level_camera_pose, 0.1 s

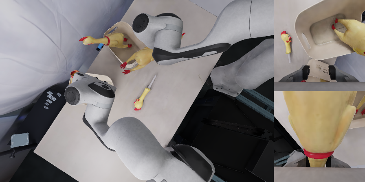R 132 825 295, 41 91 1, -43 18 88, 28. L -181 865 128, 17 93 33, -91 2 41, 41. Camera 1092, 1 100 9, 100 -1 0
R533706324541591501457518588028 L455716282517593533409502541041

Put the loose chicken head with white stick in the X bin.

R531701330548588505458518589000 L463719282515595528409502541042
